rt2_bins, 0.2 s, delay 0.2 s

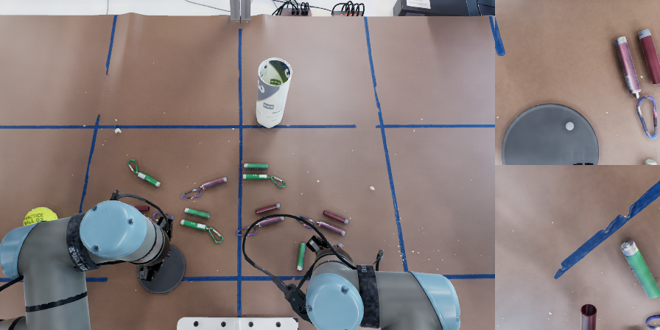R 254 -225 45, 31 -29 -90, 68 73 0, 12. L 261 162 48, 0 0 -100, 96 -28 0, 8. Camera 186 -20 795, 35 -1 -94, -2 -100 1

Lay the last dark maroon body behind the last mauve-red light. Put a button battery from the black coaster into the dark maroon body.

0 133 135 129 129 128 128 255 133 125 132 128 128 128 254
